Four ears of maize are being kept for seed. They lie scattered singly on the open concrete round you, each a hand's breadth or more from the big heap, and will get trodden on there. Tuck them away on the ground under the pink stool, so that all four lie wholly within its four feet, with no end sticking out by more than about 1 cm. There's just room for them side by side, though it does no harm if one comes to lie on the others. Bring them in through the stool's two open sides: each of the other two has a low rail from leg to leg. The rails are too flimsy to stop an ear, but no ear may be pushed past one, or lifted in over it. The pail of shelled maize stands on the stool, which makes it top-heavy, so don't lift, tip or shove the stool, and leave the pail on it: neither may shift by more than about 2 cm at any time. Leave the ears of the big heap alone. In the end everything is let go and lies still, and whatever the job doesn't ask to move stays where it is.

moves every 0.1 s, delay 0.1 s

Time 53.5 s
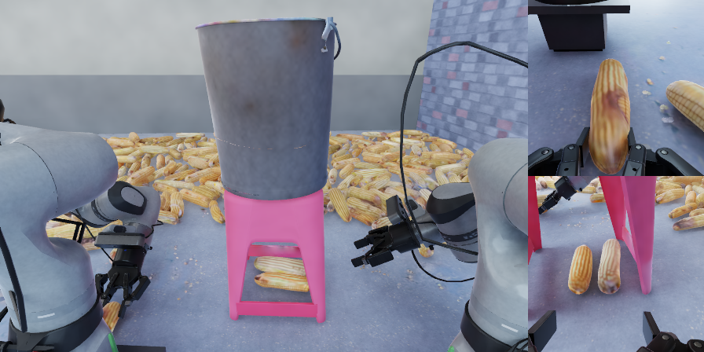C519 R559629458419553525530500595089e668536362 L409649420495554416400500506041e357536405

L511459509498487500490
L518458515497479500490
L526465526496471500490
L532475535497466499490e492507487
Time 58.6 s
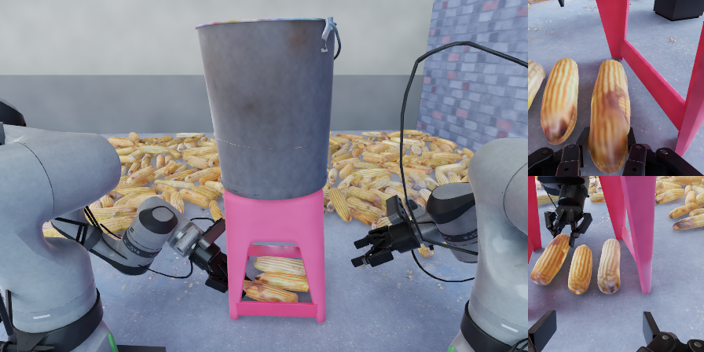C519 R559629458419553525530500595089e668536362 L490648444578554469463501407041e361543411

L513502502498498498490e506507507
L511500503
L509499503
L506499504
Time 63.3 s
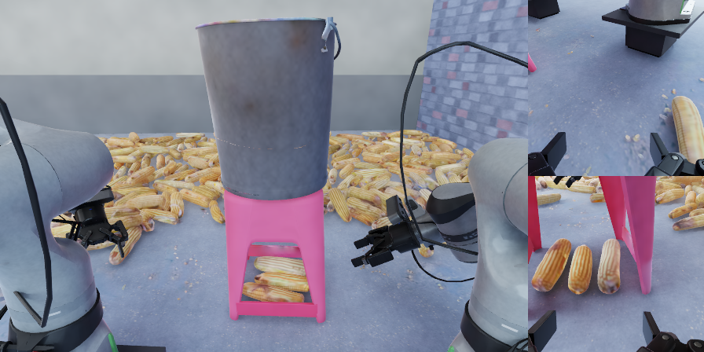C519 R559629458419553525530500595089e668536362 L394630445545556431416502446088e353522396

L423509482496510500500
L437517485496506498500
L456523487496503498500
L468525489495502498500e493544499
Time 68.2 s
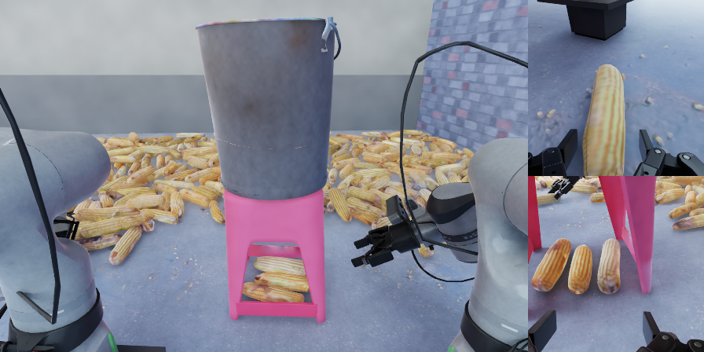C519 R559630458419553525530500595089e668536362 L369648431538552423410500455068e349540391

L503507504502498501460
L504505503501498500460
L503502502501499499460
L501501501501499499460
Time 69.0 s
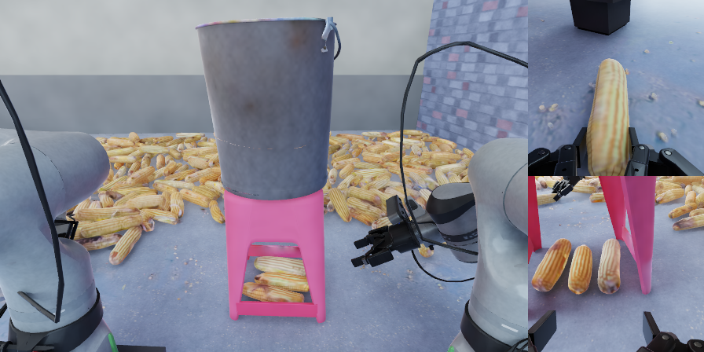C519 R559629458419553525530500595089e668536362 L370650432539553425411500454046e348542390

L501493501
L501484501
L505472503500498500490
L508460503499497500490
L527453510498488500490
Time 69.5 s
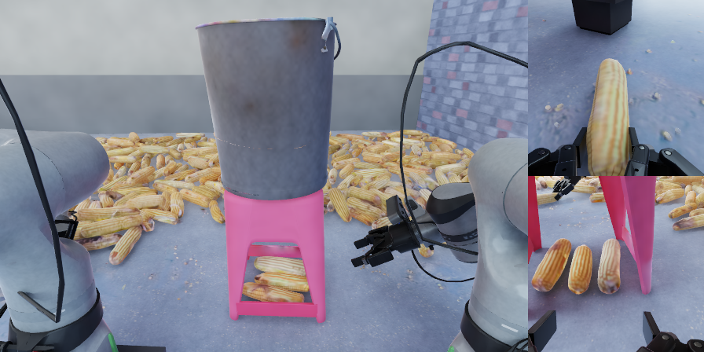C519 R559629458419553525530500595089e668536362 L371648434539555426412501453046e348541389

L545449516497481499490
L563454523497474499490
L574463528497470499490
L581473530497467499490
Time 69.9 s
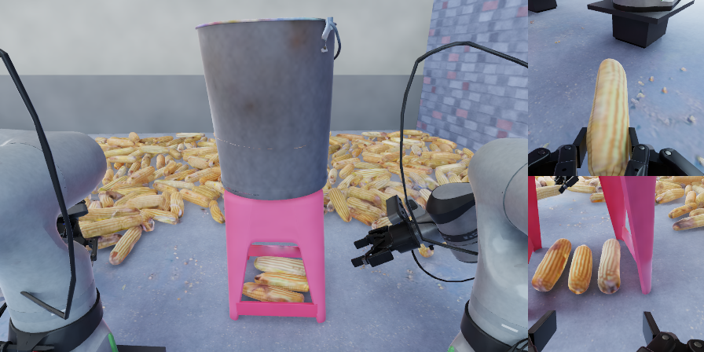C519 R559629458419553525530500595089e668536362 L384637442553554435422501437046e346539385

L584478530497466498490
L587482530497467498490
L588484530497469497490
L587487528497472496490
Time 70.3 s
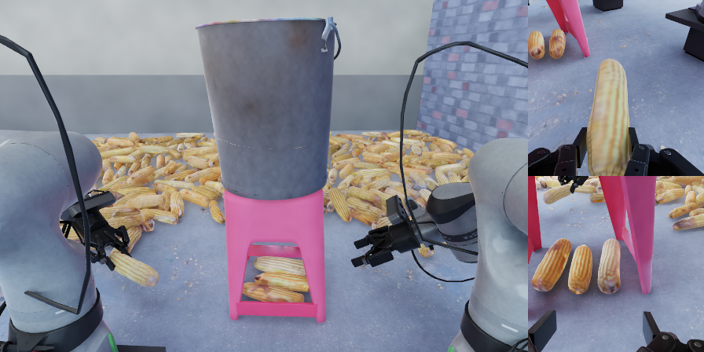C519 R559629458419553525530500595089e668536362 L408634453571555456446501416046e344539379

L584490526497475495490
L573492520496480495490
L562495516496484495490e502499508
L545499509496489496490e503493512
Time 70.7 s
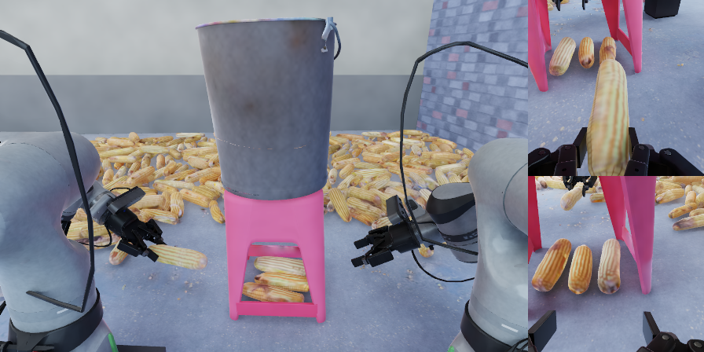C519 R559629458419553525530500595089e668536362 L432632462580553474467502405046e344542377

L532502505496492497490
L518503500496496499490
L508502497497497500490
L502502495497498500490
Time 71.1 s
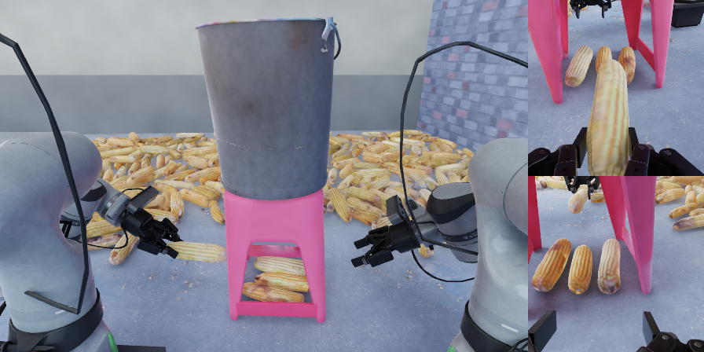C519 R559629458419553525530500595089e668536362 L442631465584551479475503403046e344543379

L500502494497499500490
L500502493496499500490
L500502493496499500490
L500502493497499500490
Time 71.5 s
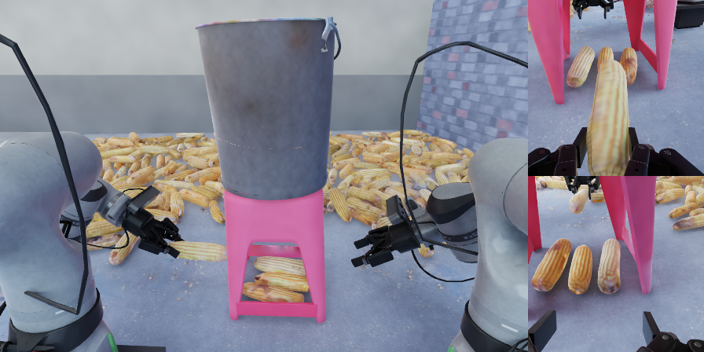C519 R559629458419553525530500595089e668536362 L443631465584550480476502403046e344543380

L499502495
L500501497
hold
hold
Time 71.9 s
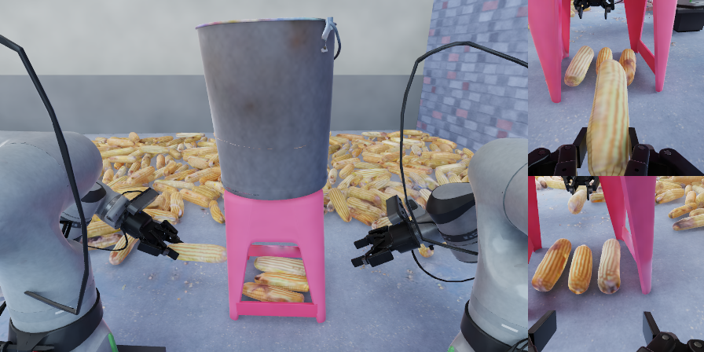C519 R559629458419553525530500595089e668536362 L443632463584550480477499403046e344541380

hold
hold
hold
hold
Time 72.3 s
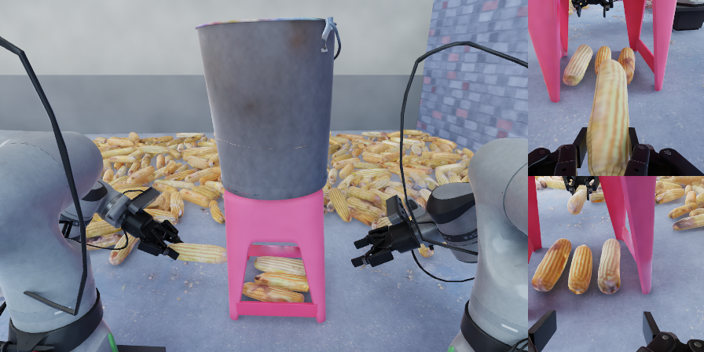C519 R559629458419553525530500595089e668536362 L443632463584551479476499403046e344540381

hold
hold
hold
hold
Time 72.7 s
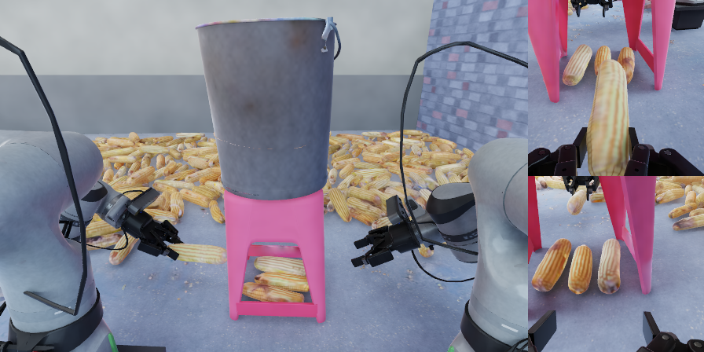C519 R559629458419553525530500595089e668536362 L443632463584551479476499403046e344540381

L509500499
L518500497
L535501493
L549502491500499500490e504498516
L558503489e507498522
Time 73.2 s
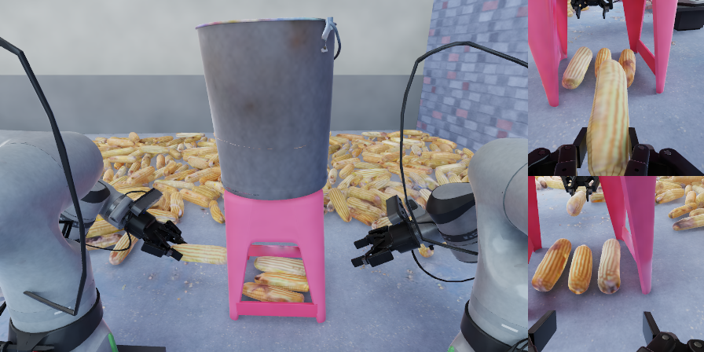C519 R559629458419553525530500595089e668536362 L447632462584550480476501403046e345540382

L562503488
L561503487498499502490
L558503487498499502490
L556504488498499503490
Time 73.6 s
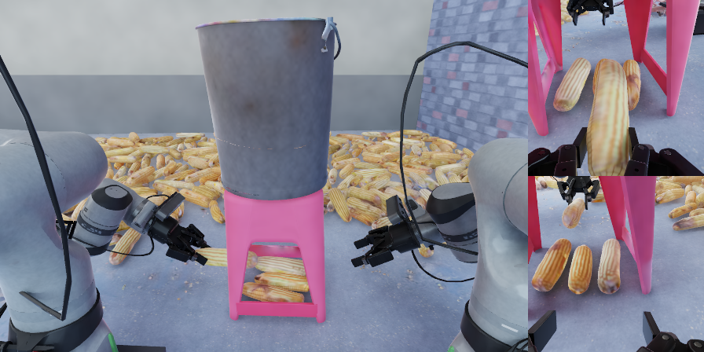C519 R559629458419553525530500595089e668536362 L465633459585549481477502403046e347541388

L555504488498500503490
L554504489498500503490
L553504490e519502536
L545504492e518501531
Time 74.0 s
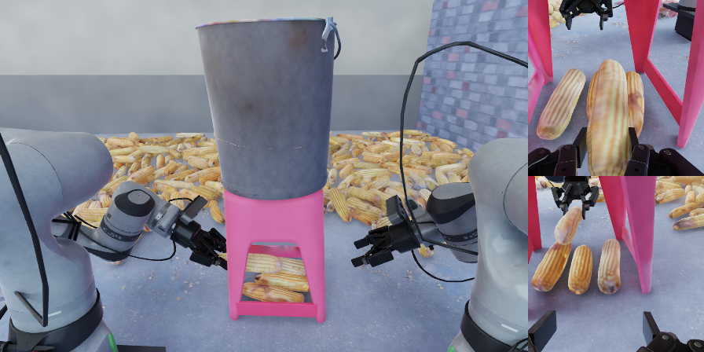C519 R559629458419553525530500595089e668536362 L481634455584550480477501403046e352542397

L537504493
L528505494
L522506496
L517508497
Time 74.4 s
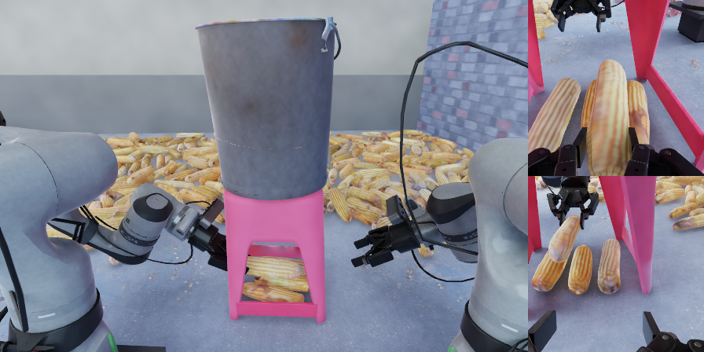C519 R559629458419553525530500595089e668536362 L492636452584551480476501403046e357542405

L515510498
L512507499
L510505501e506503508
L508502503e505500507
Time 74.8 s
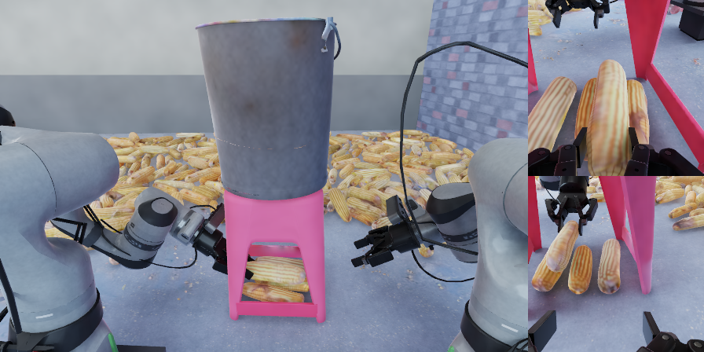C519 R559629458419553525530500595089e668536362 L494638451583551479476500403046e359543408

L507500503
L505500503
L504501502
L503501502
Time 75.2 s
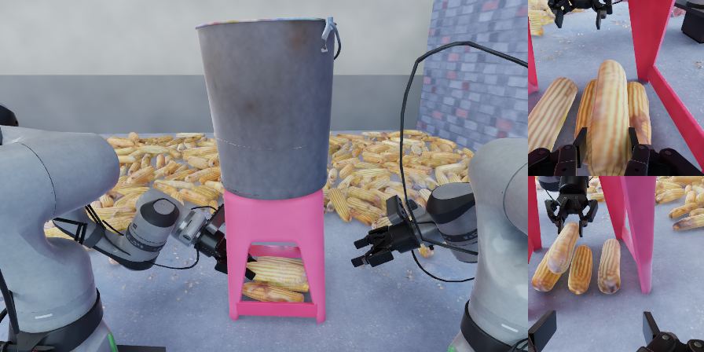C519 R559629458419553525530500595089e668536362 L495639451584551480477499403046e359543409

L502500502
L501500501501500500514
L500500501500500500511e503494504
L500499500500500500511e502494503
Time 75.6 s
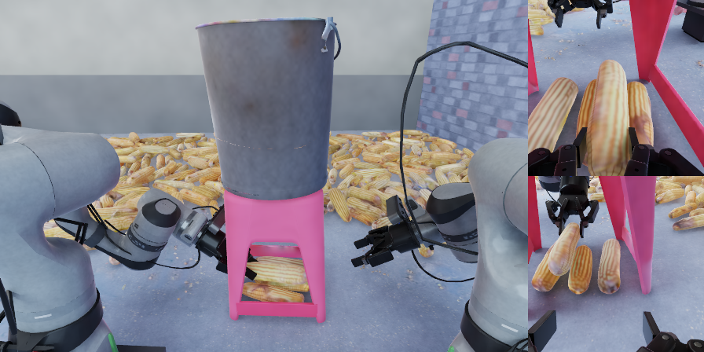C519 R559629458419553525530500595089e668536362 L496639451584551480477500403049e360543410

L499500500500500500505
hold
L498500500
hold
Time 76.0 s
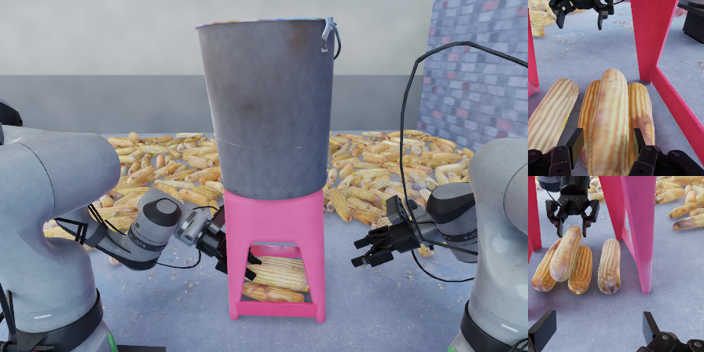C519 R559629458419553525530500595089e668536362 L496639452584550480478500403057e360542410

hold
hold
hold
hold
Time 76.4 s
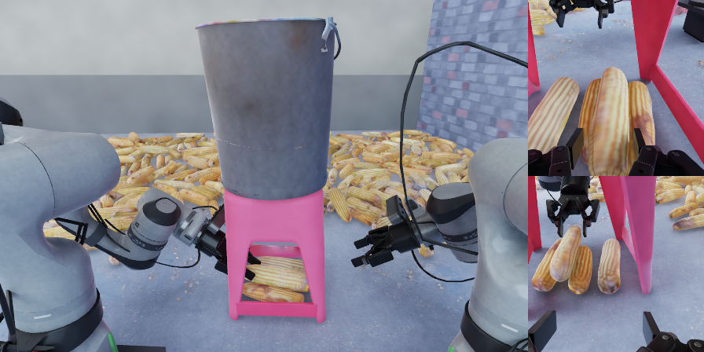C519 R559629458419553525530500595089e668536362 L496639452584551480477500403057e360541410

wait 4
L492496500
L484493502
L472488504
L462483504
L455478503
L452475502
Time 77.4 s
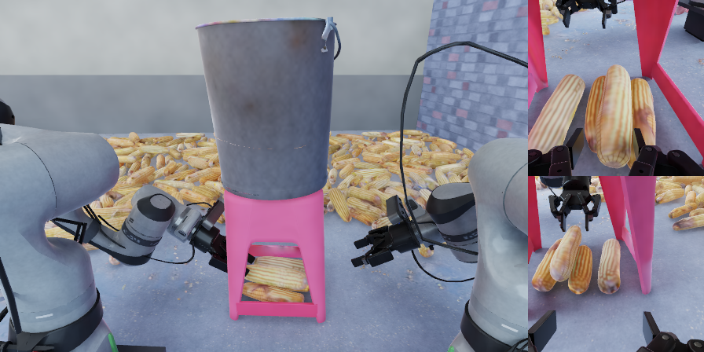C519 R559629458419553525530500595089e668536362 L490637455584551482478500402057e358539407

L450467502499502500532
L449461501499502500532
L453460501499502500529
L456463499499502500520
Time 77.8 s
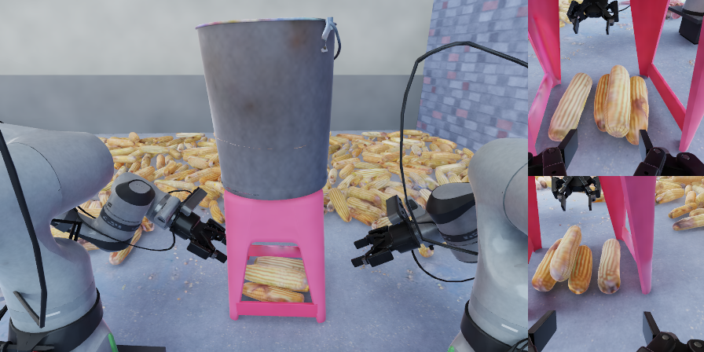C519 R559629458419553525530500595089e668536362 L477627458584551482479501402072e352533397

L466473497499502500512
L475480495
L485489494
L492494494
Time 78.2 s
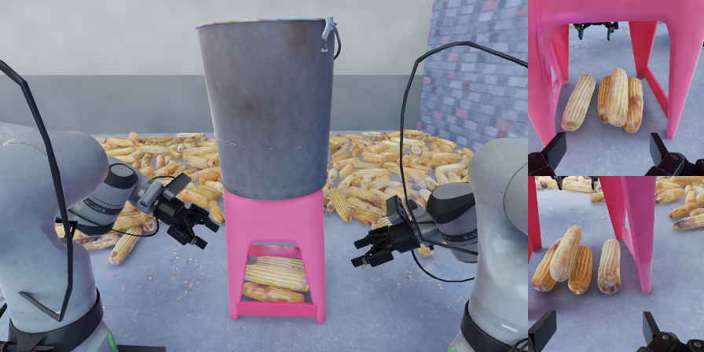C519 R559629458419553525530500595089e668536362 L467619460584552482479501402088e349527389

L496497494
L496498494
L496498495
L496498497
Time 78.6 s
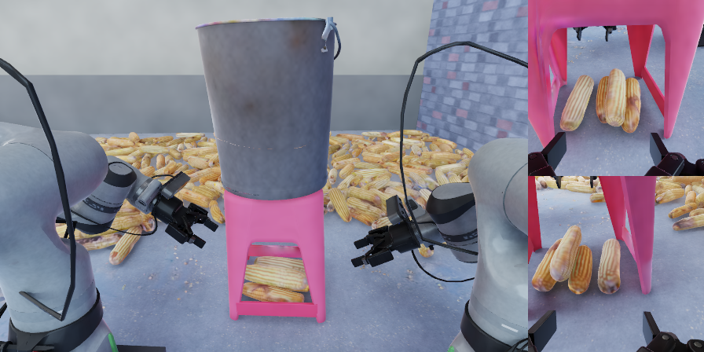C519 R559629458419553525530500595089e668536362 L467619459584551481478500403088e349526388

L496498499
L497498500
hold
hold
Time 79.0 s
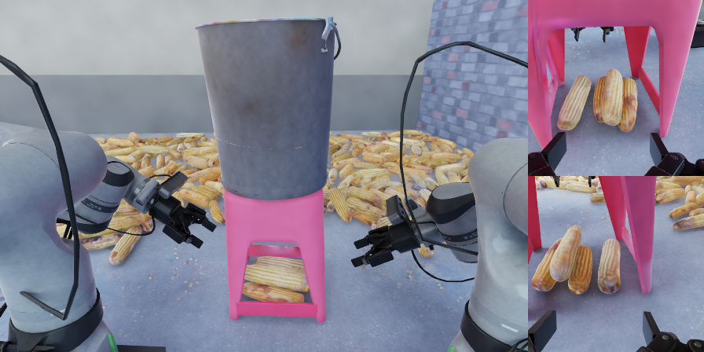C519 R559629458419553525530500595089e668536362 L465618458584551480477500403088e348526387

L502500501
L502501501
L502501501
L502501501
L502501501
L502501501
L502501501
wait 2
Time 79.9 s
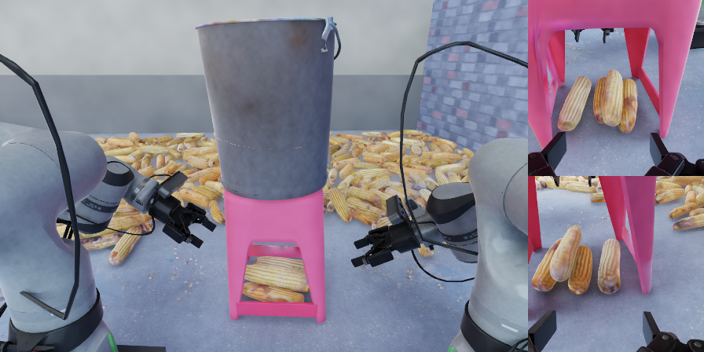C519 R559629458419553525530500595089e668536362 L465618458584551480477500403088e348526387

hold
L500502501
L499502501
L499502501
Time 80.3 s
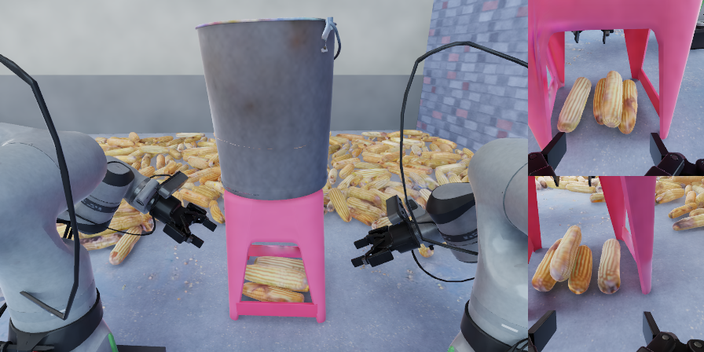C519 R559629458419553525530500595089e668536362 L466618458584550480477500403088e348527387

L499502502
L499502501
L499501501
hold
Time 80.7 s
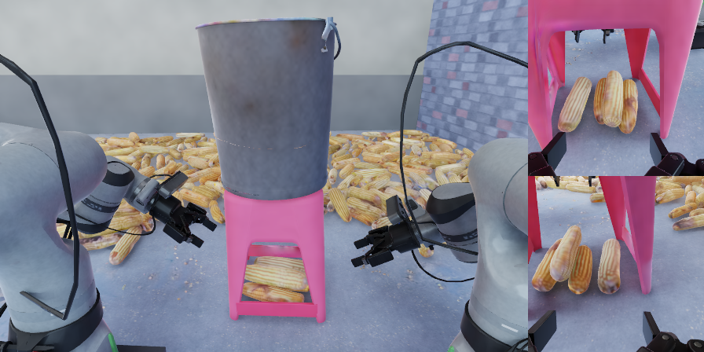C519 R559629458419553525530500595089e668536362 L466618458584550480477500403088e348527387

hold
hold
hold
hold
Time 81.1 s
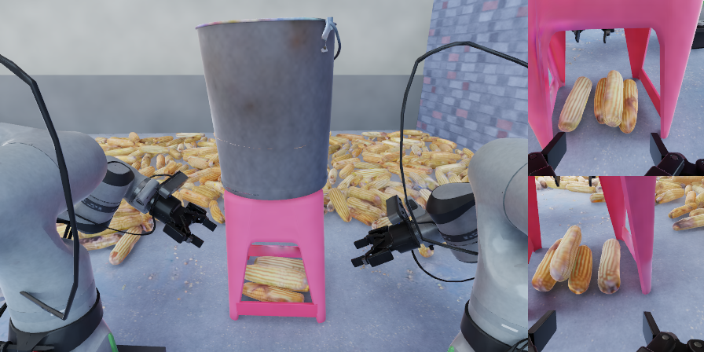C519 R559629458419553525530500595089e668536362 L466618458584550480477500403088e348527387

done
